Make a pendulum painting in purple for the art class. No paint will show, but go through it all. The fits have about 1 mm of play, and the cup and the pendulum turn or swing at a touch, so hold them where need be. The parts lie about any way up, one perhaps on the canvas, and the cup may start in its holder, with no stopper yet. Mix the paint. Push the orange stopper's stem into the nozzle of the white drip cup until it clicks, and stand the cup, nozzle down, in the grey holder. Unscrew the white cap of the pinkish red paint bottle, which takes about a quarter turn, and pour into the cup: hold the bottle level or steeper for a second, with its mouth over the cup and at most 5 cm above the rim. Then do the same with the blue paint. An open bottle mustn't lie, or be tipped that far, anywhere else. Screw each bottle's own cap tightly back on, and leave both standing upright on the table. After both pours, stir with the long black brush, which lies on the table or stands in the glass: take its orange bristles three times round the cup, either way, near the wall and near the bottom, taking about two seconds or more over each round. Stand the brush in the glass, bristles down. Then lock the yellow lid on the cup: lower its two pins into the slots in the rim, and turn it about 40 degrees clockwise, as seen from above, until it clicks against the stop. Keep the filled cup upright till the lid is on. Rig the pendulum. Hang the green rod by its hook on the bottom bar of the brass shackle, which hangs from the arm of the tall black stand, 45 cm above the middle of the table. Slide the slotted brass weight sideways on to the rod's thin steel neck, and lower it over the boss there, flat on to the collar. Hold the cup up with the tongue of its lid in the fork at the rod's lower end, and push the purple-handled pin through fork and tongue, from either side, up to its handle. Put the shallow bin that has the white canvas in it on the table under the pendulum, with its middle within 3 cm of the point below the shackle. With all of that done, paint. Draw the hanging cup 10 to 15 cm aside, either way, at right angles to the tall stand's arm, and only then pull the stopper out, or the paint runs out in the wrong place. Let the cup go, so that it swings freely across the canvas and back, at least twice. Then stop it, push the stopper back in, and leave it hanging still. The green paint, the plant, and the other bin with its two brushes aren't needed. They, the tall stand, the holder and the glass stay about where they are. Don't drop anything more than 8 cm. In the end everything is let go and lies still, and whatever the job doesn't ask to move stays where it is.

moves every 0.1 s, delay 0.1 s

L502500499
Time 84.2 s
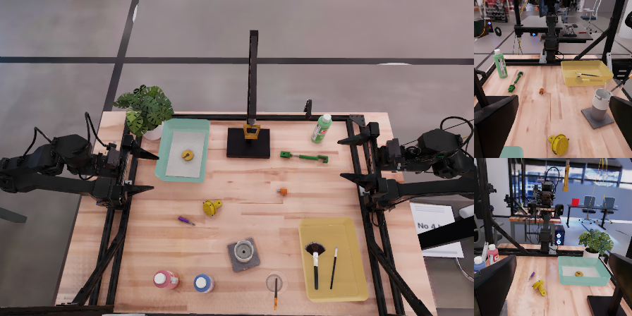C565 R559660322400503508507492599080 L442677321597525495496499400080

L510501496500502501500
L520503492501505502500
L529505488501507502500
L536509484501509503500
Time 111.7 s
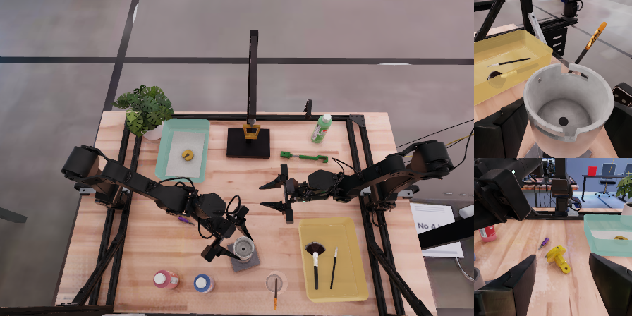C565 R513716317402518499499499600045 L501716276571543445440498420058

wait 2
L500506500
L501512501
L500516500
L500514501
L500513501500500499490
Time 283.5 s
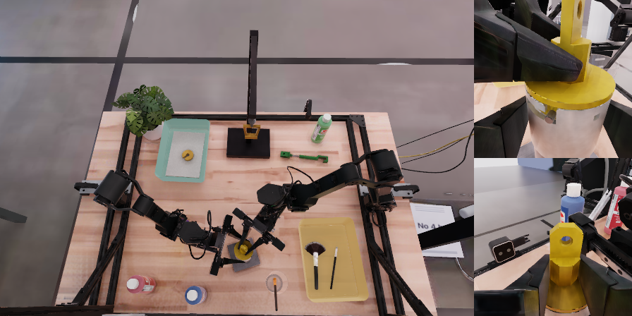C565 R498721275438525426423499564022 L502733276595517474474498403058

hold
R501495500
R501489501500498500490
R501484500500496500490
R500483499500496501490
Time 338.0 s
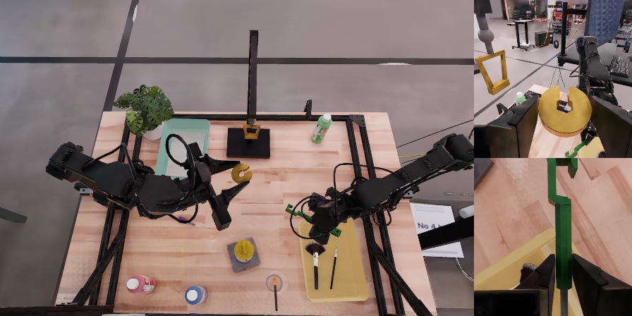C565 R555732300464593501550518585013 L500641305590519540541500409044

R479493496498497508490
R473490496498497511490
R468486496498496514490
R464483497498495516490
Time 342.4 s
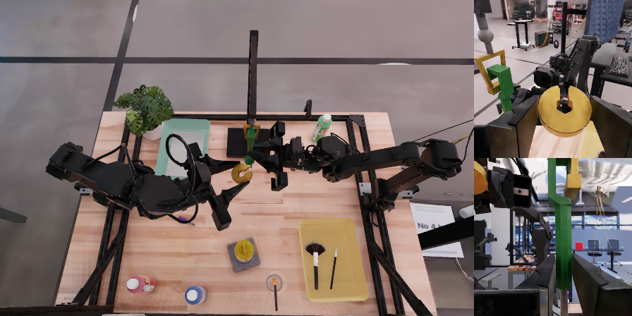C565 R503659330406467505505499600013 L500641305590519540541500409044

R500501504
R501501504
R500502504
R500501503
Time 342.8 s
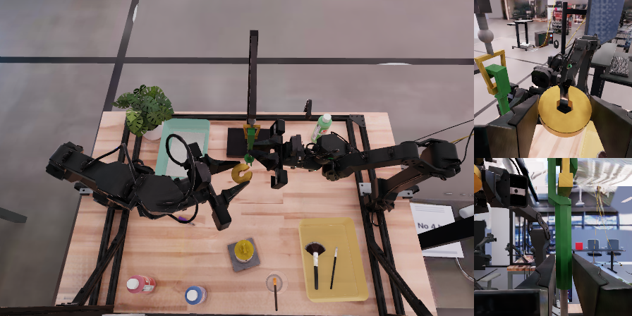C565 R503660331406467505505499600013 L500641305590519540541500409044

hold
hold
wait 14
R500505500501501500490
R500509501501503500490
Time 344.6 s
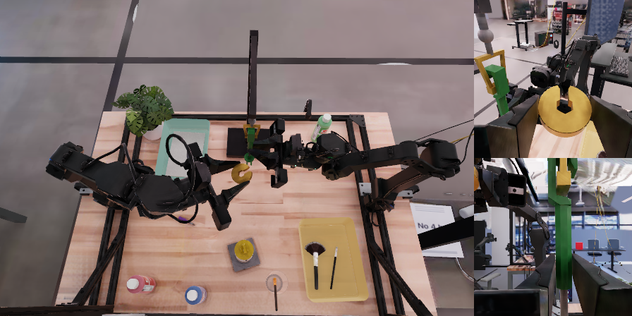C565 R503660331406467505505499600013 L500641305590519540541500409044

R500509500
R500507499
R500505498499500500490
R500505498
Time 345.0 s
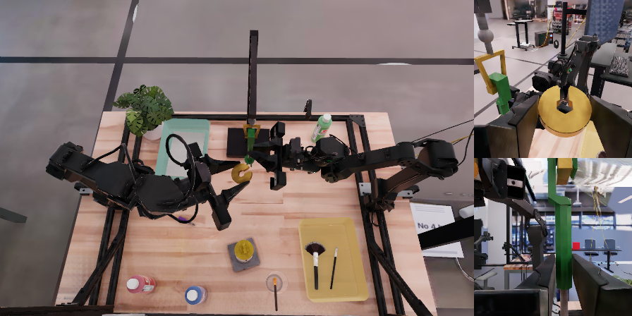C565 R503663331406467507507499600013 L500641305590519540541500409044

R500503499499500500538
R500501500499500500538
R500501500499500500530
R500501500500500500510
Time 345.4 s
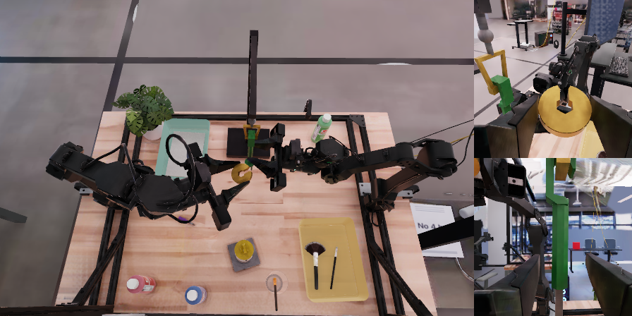C565 R503664331406467507507500600048 L500641305590519540541500409044

hold
hold
hold
R504502500
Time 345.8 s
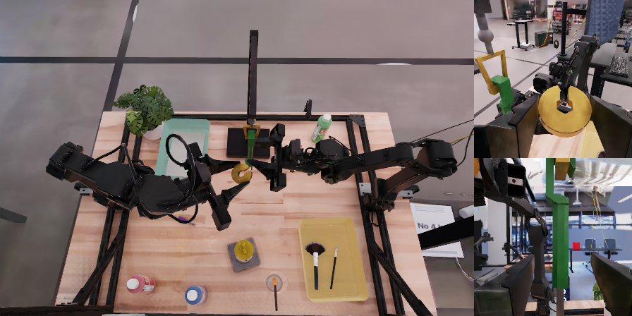C565 R503664331406467507507500600049 L500641305590519540541500409044

R507503500
R509503499
R509502500
R508502500
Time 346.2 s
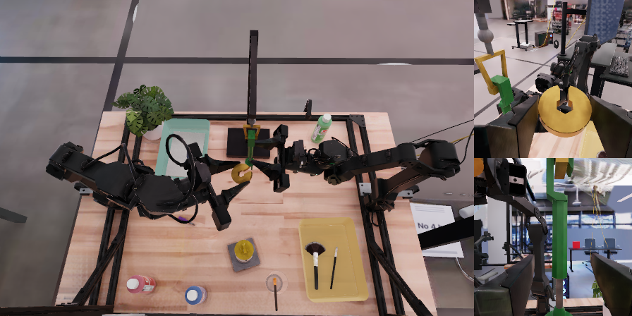C565 R506666331406467507508500600049 L500641305590519540541500409044

R507502499
R506501499
R505501499
R505501500
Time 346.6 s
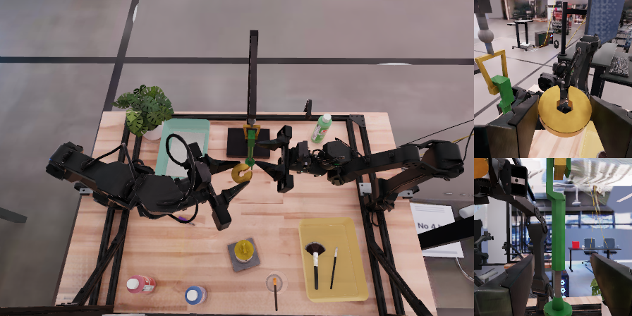C565 R508666331406467507508500600049 L500641306590519540541500409044

R505501500
R505500499
R504501499
R504501499
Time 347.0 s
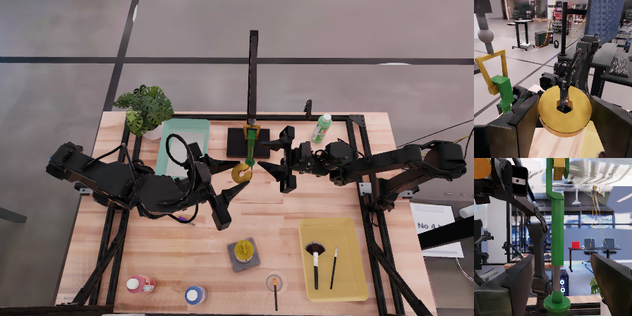C565 R510667331406467507508500600049 L500641306590519540541500409044

R504501500
R504501500
R504501500
R504501499
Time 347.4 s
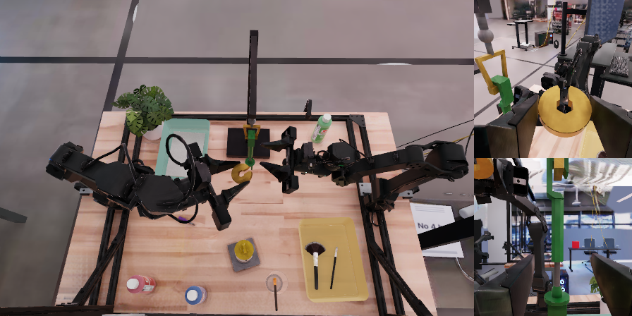C565 R512668330406467507508500600049 L500641305590519540541500409044

R505501499
R505502499
R503501499
hold
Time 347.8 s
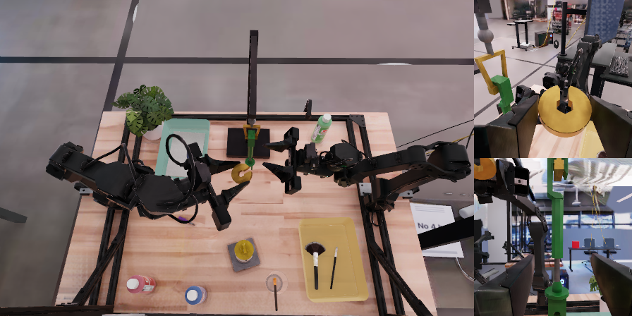C565 R513668330406467507508500600049 L500641305590519540541500409044

hold
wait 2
R499491501
R498470500
R500453500
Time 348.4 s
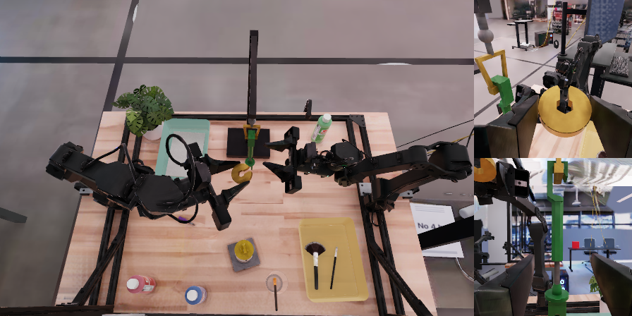C565 R513664330406467507508500600049 L500641305590519540541500409044

R503459500
R503479499
R501495499
hold
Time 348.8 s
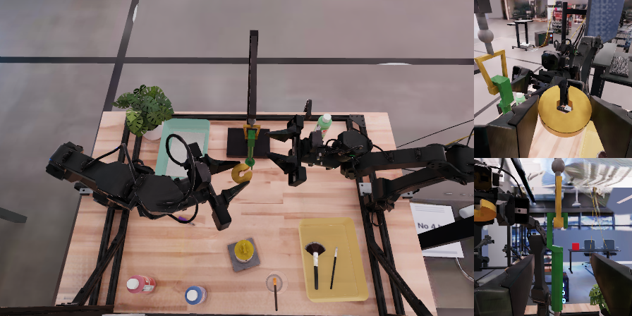C565 R513653330406467507508500600049 L500641305590519540541500409044

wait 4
L498505504500501502490
L492519515499502507490
L484534527497504512490
L478545532496505515490
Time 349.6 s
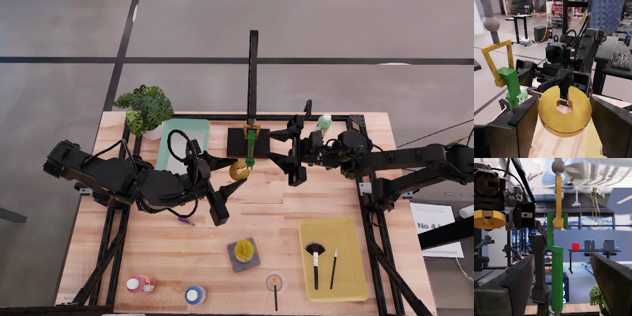C565 R513653330406466507508500600049 L497648312589527538539502408044

L475545528495505515490
L481532518496503510490
L491514508497501504490
L498503502
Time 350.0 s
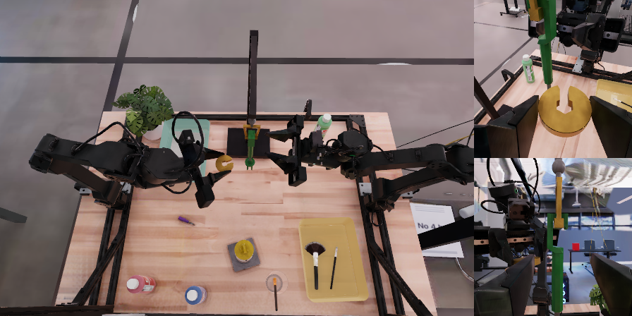C565 R513653330406466507508500600049 L490661320585542532534502406044

hold
hold
hold
L505509505500500502490
L518527518498501504490
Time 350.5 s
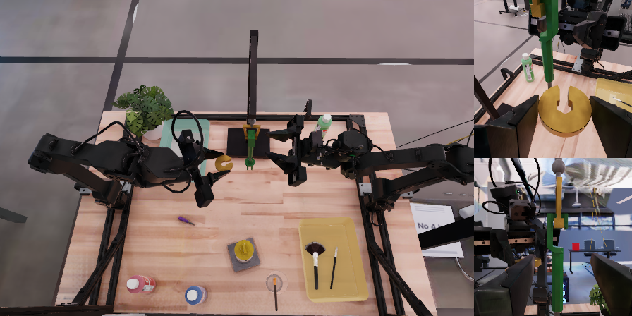C565 R513653330406466507508500600049 L490661320585542532534501406044

L525542528496502507490
L521538525496502506490
L509517512498501502490
L502503503
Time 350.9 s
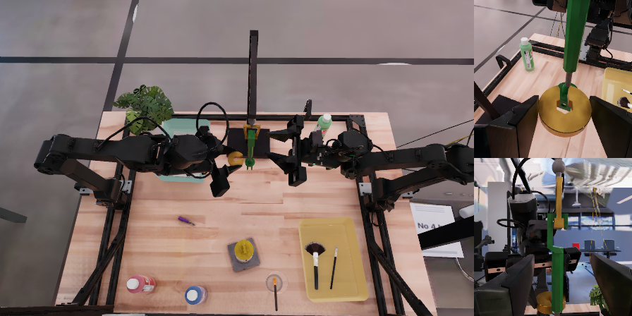C565 R513653330406466507508500600049 L497675329582550528533499406044

hold
hold
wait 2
L504500498499500501490
L507499496
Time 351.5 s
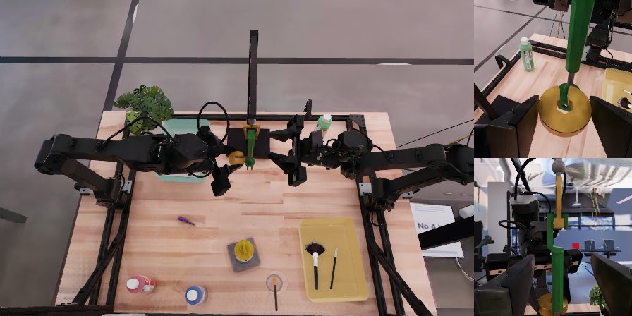C565 R513653330406466507508500600049 L498674329582550528533499405044

L507498495
L507500498
L507500501
L504500502
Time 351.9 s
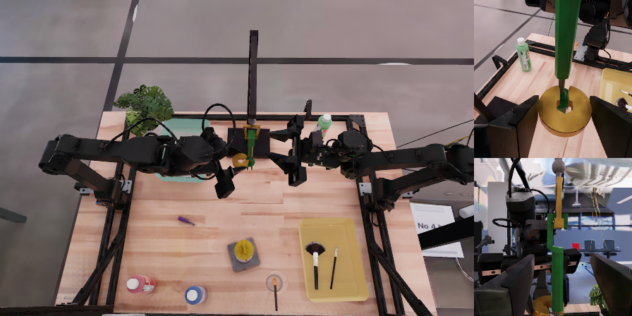C565 R513653330406466507508500600049 L500674328582550528533499405044

L504499501
L505499502
L504500502
L504500501
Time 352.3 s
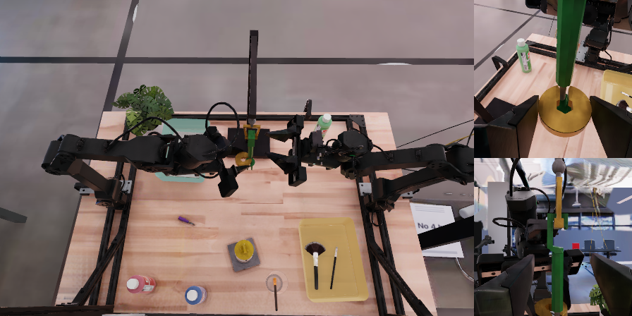C565 R513653330406466507508500600049 L502674328582550528533498406044

L504499501
L505500501
L503500501
L503500501
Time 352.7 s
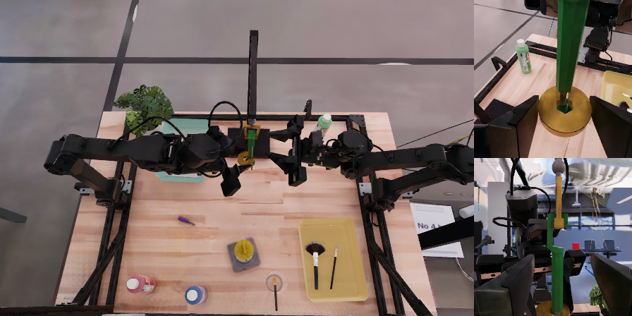C565 R513653330406466507508500600049 L503674329582550528533498406044

L504500501
L505500501
L504500501
L504499502
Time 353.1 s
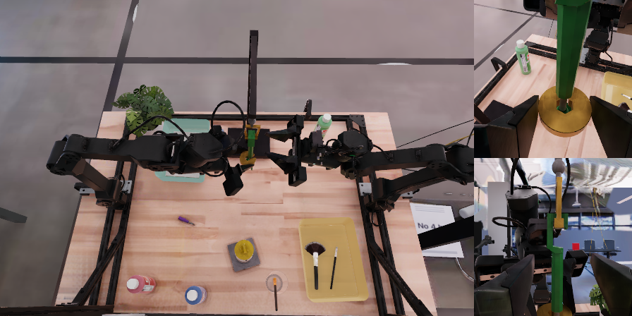C565 R513653330406466507508500600049 L505674329582550528533498406044

L504499502
L504499501
L504500501
L502501501
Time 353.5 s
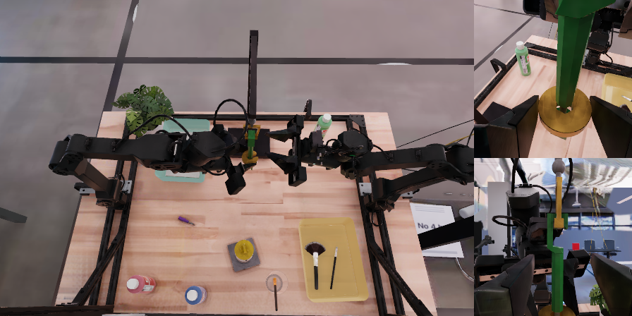C565 R513653330406466507508500600049 L506674330582550528533498406044

hold
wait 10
L500503500500500499490
L499506500
L499508500
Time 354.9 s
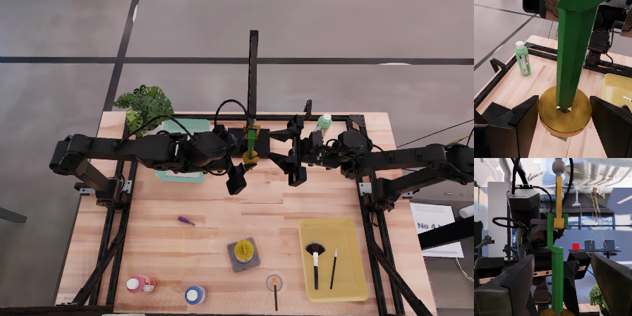C565 R513653330406466507508500600049 L506676330582550528533498406044

L500508500
L501508500
L500507500
L500504500499500499529
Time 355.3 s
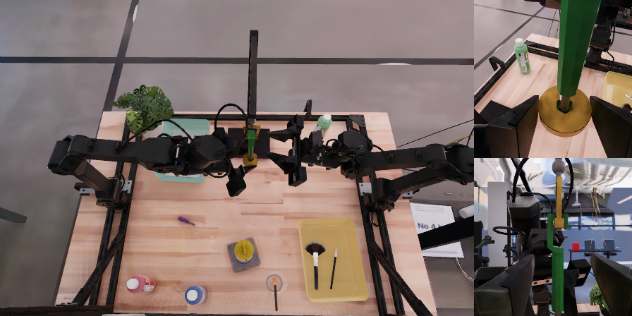C565 R513653330406466507508500600049 L506679330582550528533498406044

L500502500499500499529
L500499500500500499522
L499501500500500500505
hold
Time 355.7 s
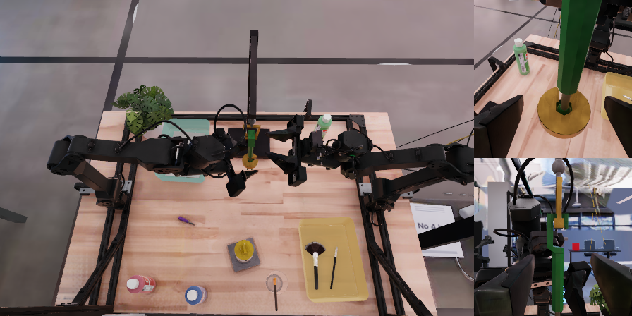C565 R513653330406466507508500600049 L506679330583549527533497405071

hold
hold
L496498499
L492495497
L491495496
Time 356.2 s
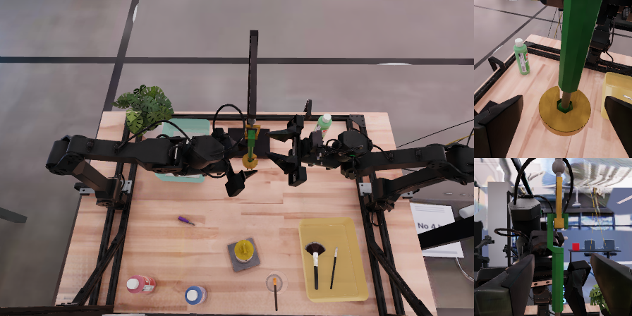C565 R513653330406466507508500600049 L505678329583549527532497405072

L491496498
L492496498
L493496498
L495497499
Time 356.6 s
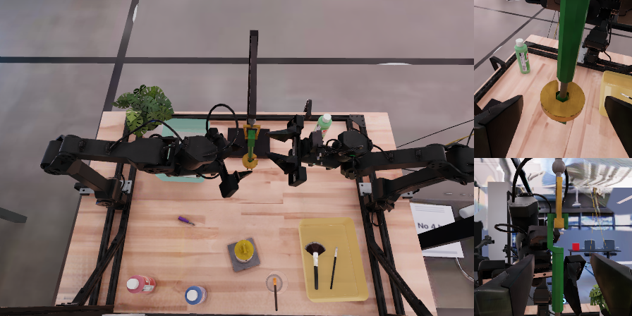C565 R513653330406466507508500600049 L502676328583549527532497405072

L495497499
L495498498
L495498498
L495498498
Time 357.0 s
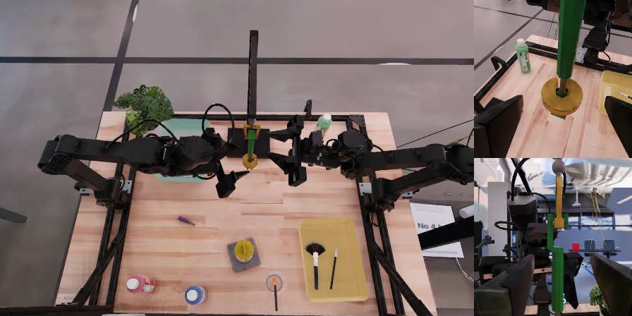C565 R513653330406466507508500600049 L500675328583549527532497405072

L496498499
L496498500
L497498499
L497498498
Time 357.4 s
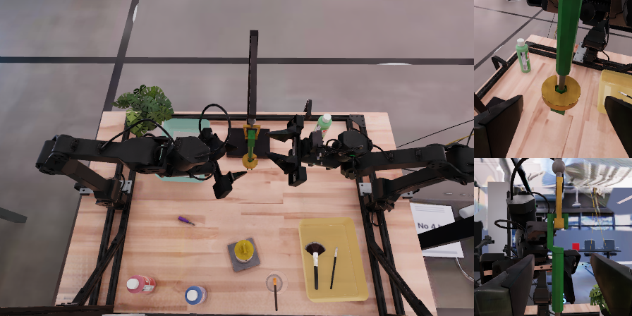C565 R513653330406466507508500600049 L498674327583549527532497405072

L496498499
L496497499
L496498499
L497499498
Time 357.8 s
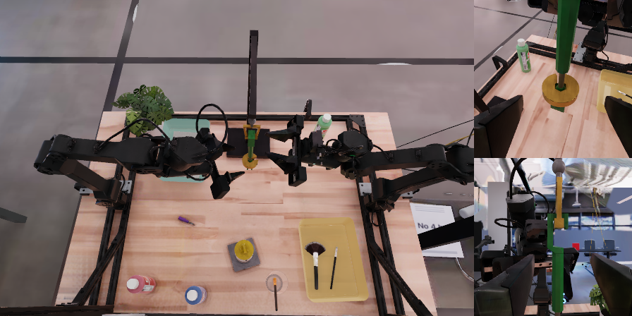C565 R513653330406466507508500600049 L497673327583549527532497405072

L496498499
L496498499
L498499499
hold
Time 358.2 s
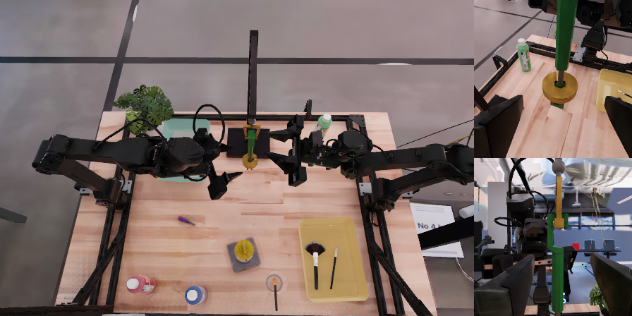C565 R513653330406466507508500600049 L496673326583549527532497405072

hold
hold
L499502499500500501500
L495510496501502503500
L489519492502505505500
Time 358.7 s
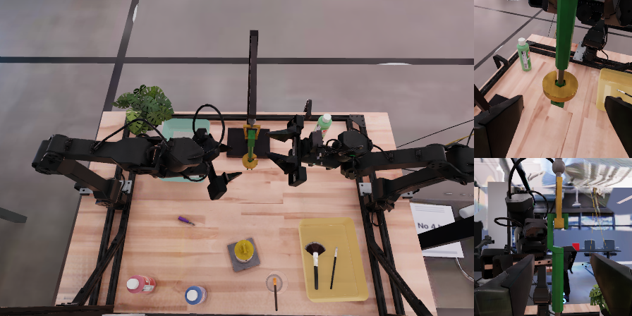C565 R513653330406466507508500600049 L495674326582550527532498405072

L483529488503508507500
L477538485504511509500
L472546483505513511500
L467552481505515512500
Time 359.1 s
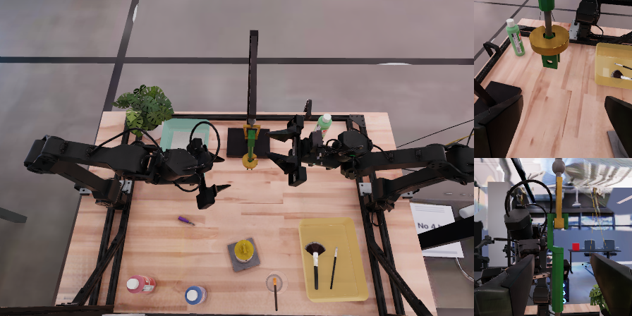C565 R513653330406466507508500600049 L485688321579558518518506402072

L462557481505516512500
L458560483504516512500
L455561484504516512500
L453562486505517513500
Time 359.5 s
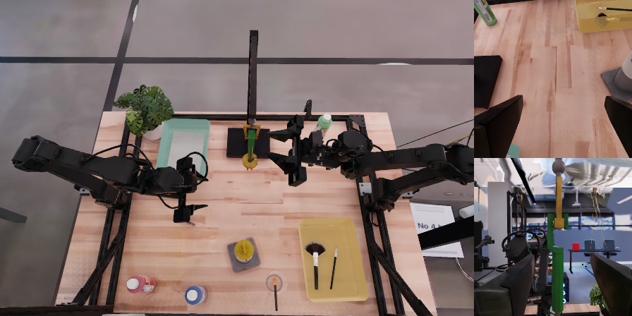C565 R513653330406466507508500600049 L465714313569572504491514401072

L453561488505517512500
L455557490504516511500
L457553493503514510500
L462546495502512508500
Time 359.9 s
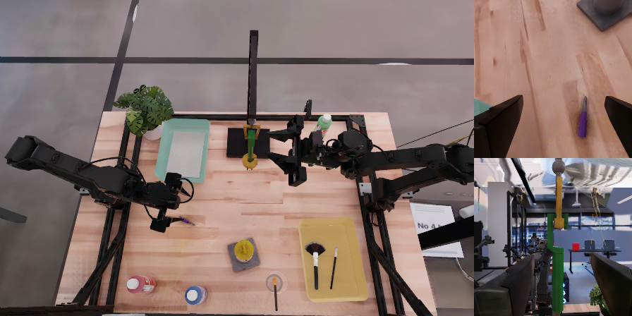C565 R513653330406466507508500600049 L449733311559580495471516406072

L468538496502510507500
L477527497501508505500
L486516499501505503500
L494507500
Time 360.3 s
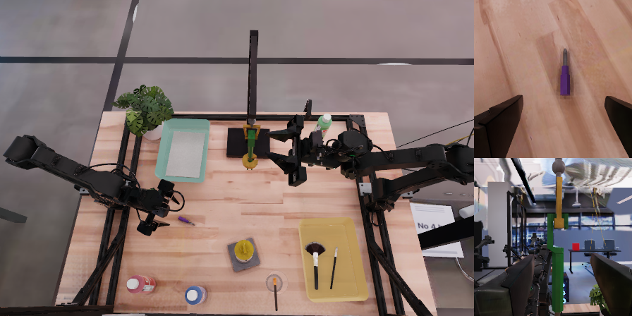C565 R513653330406466507508500600049 L438745310552585490459515410072

L499502500
hold
hold
hold
